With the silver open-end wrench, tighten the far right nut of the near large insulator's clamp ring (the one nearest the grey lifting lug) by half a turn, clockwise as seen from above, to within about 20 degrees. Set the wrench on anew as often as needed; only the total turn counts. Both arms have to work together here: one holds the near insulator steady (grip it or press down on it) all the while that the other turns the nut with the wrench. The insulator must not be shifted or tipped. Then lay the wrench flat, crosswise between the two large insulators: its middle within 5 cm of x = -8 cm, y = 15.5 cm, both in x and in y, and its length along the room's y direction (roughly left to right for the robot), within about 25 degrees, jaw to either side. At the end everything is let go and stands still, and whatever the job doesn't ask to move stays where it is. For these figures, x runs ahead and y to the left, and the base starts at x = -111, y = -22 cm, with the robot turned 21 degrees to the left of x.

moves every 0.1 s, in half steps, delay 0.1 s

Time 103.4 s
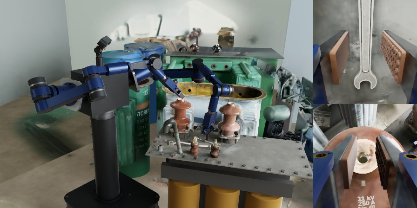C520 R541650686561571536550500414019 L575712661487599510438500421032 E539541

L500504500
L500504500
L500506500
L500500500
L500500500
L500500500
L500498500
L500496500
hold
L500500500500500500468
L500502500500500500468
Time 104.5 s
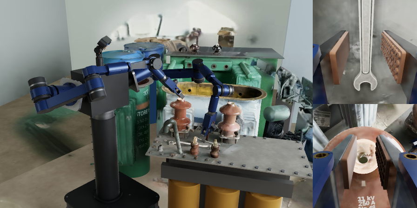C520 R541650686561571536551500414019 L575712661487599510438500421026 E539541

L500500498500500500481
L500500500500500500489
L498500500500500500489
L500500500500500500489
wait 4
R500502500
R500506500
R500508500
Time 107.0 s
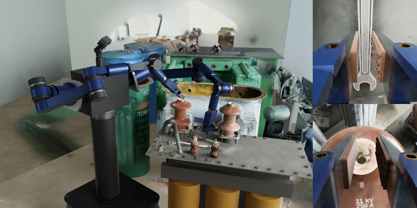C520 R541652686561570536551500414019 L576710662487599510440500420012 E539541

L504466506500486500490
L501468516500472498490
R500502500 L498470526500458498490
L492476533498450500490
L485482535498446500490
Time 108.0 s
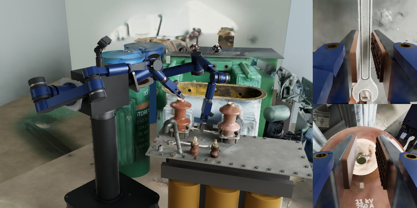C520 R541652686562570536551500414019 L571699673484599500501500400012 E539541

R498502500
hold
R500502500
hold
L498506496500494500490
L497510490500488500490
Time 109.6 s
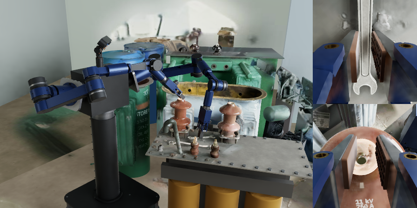C520 R542652686562570536551500414019 L569710668485599496527500404012 E539541

L500504502502500500514
L500502500502500500507
R498502500 L500500498500500500506
hold
hold
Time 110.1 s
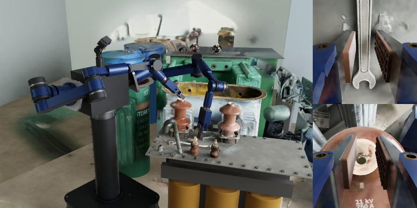C520 R542652686562570536551500414019 L569712668485599496527501404019 E539541

hold
hold
R500500500
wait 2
L498502500
L496504500
L496504500
L498504500
L500504502
R498504500 L500506500
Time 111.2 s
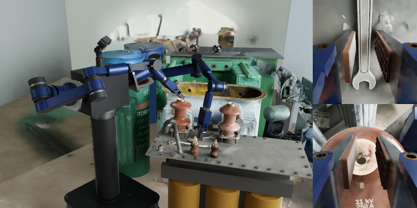C520 R541652686562570536550500414019 L569712668485599496527501404019 E539541

L500506500
L500504500
L500500500
hold
R500502500
L500498500
L500496500
hold
L500500500500500500481
L500500500500500500481
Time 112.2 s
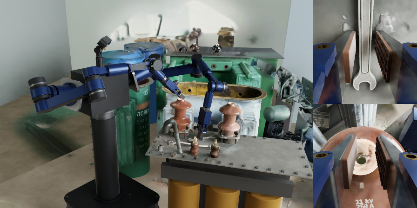C520 R542652686562570536551500414019 L569712668485599496527501404016 E539541

L500500500500500500489
L500500500500500500489
L500502500500500500489
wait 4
L500490500
L500482500
L500470498
L500460498500502500490
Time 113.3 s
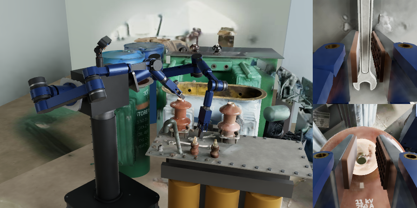C520 R542652686562570536551500414019 L569710668485599497527501404012 E539541

L502460498
L502464498498504500490
L502472500498510500490
L502476502500514500490
L503482508500518500490
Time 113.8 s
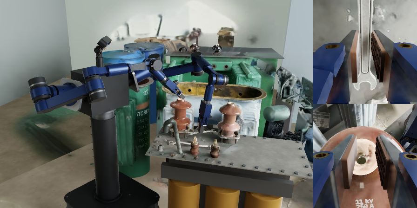C520 R542652686562570536551500414019 L569701668484599497521500402012 E539541

L503488510500520500490
L501496516500516500490
L500502522500514500490
L499504520500510500490
L501506516500506500490
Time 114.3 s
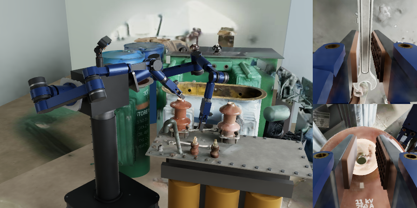C520 R542652686562570536551500414019 L569698672484599499506500400012 E539541

L501504510
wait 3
L498500498
L496500498
L492502499
L490502499
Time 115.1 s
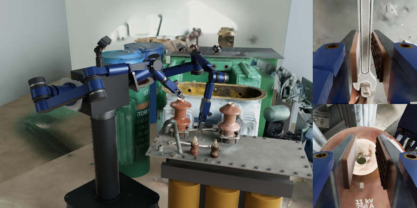C520 R542652686562570536551500414019 L569699674484599500504500400012 E539541

L488500499
L486500499
L484500499
L482500499
L486502499
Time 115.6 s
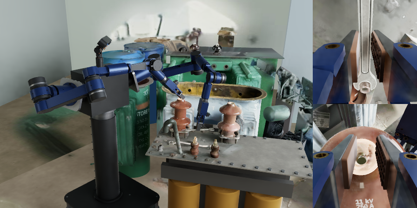C520 R542652686562570536551500414019 L565699673484599500505500400012 E539541

L490502499
L494500500
hold
hold
hold
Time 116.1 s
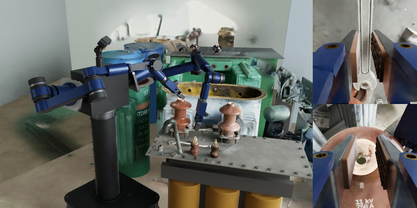C520 R542652686562570536551500414019 L563699673484599500504500400012 E539541

L500500496500504500490
L499500492500510500490
L497502488500522500490
L497502482500532500490
L494502476500540500490
L492502473500544500490
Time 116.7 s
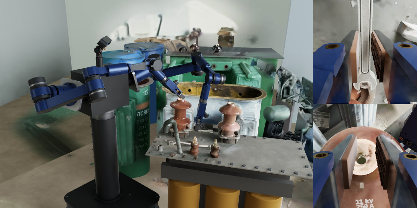C520 R542652686562570536551500414019 L563699670484599502485500401012 E539541

L490500471500550500490
L488500471500552500490
L484500471500554500490
L480500471500554500490
L478502476500550500490
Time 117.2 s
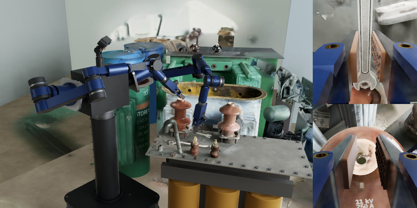C520 R542652686562570536551500414019 L560699663487599509441499419012 E539541

L478502480500548500490
L481500483500540500490
L481500487500534500490
L487500491500524500490
L492500495500516500490
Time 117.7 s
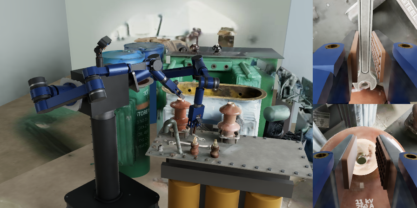C520 R542652686562570536551500414019 L555699658491599513415499448012 E539541

R500500500 L496500498500508500490
hold
hold
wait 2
R498502500 L504502498500494500490
R500502500 L510502493500490500490
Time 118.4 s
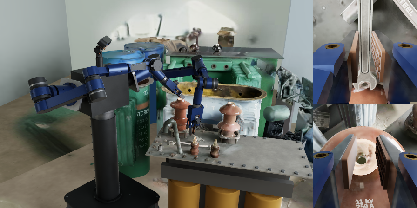C520 R541652686562570536551500414019 L555699658492599514412499452012 E539541

L515500487500490500490
L519500481500492500490
R498502500 L521500484500486500490
L521498492500478500490
L525498506500468500490
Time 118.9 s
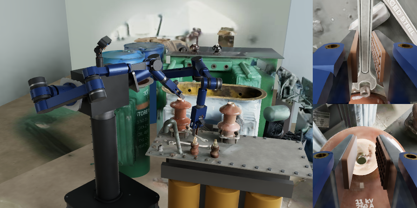C520 R541652686562570536551500414019 L559699654491599513418500443012 E539541

L527500516500462500490
R500502500 L530500526500454500490
L528500532500448500490
L525500536500450500490
L521500539500450500490
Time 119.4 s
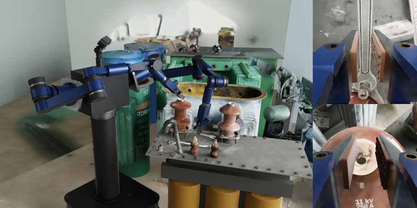C520 R541652686562570536551500414019 L566699660487599508448500414012 E539541

L517500541500448500490
L513502545500446500490
L509502541500454500490
L505500534500462500490
R500504500 L498500524500472500490
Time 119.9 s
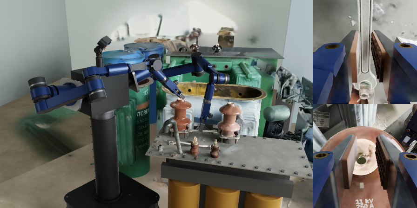C520 R541652686562570536551500414019 L569699670485599501492500400012 E539541

L493502517500482500490
L488502507500492500490
L484500501
L480500500
L480502500
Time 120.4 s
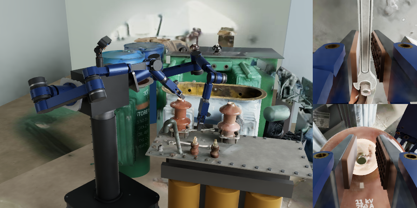C520 R542652686562570536551500414019 L566699673484599500504500400012 E539541

L484500499
L486500499
R500502500 L492500499
hold
hold
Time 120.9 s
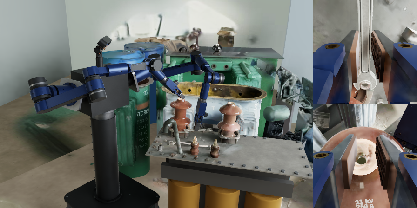C520 R542652686562570536551500414019 L563699673484599500503500400012 E539541

hold
L500500496500506500490
L500500494500510500490
R498502500 L497502488500522500490
L497502482500532500490
L496500476500540500490
L494500472500544500490
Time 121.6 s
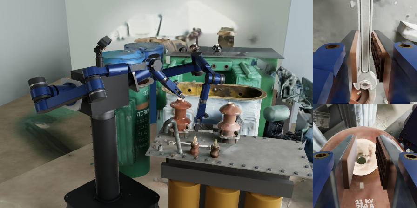C520 R542652686562570536551500414019 L563699670484599502484500401012 E539541

L488500471500550500490
L486500469500554500490
L482500471500554500490
L480500471500554500490
R500500500 L480502475500550500490
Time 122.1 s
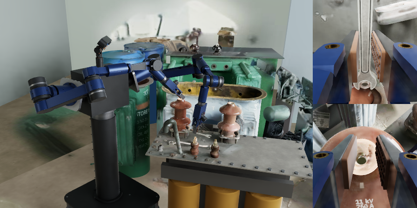C520 R542652686562570536551500414019 L560699662487599509440500420012 E539541

L478502480500546500490
L479500484500540500490
L481500485500536500490
L487500491500524500490
L490500495500514500490
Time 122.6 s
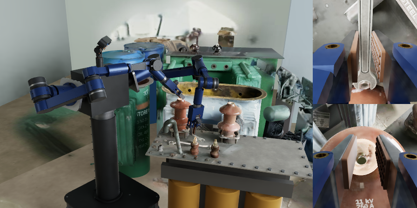C520 R541652686562570536550500414019 L555700658492599514414500449012 E539541

L496500498500506500490
hold
hold
hold
R500502500 L504500496500496500490
R500504500 L510500493500490500490
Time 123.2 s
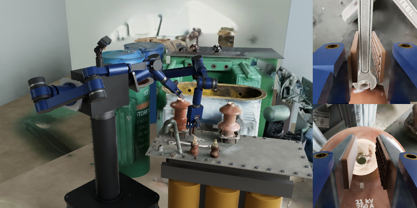C520 R541652686562570536550500414019 L554699658493599514412500453012 E539541

L515500487500490500490
L517500481500492500490
L519500487500486500490
L523500492500480500490
L527500506500470500490
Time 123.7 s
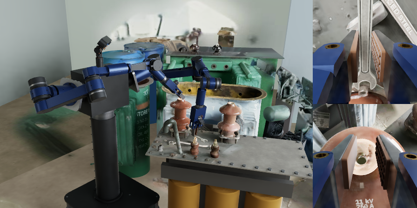C520 R542652686562570536550500414019 L559699654491599513418500443012 E539541

L527500516500462500490
R498502500 L530500526500454500490
L528500532500450500490
L527500536500450500490
L523500538500450500490
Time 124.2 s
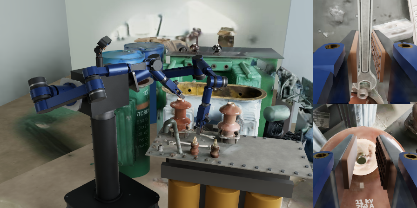C520 R542652686562570536551500414019 L566699660487599508448500415012 E539541

L517500543500448500490
L513502545500448500490
L509502541500454500490
L505500536500462500490
L498500524500474500490
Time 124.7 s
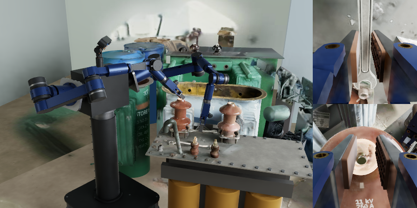C520 R542652686562570536551500414019 L569699670485599502492501400012 E539541

L495502514500484500490
L488502507500492500490
R500500500 L484500501
L480500500
L478502500
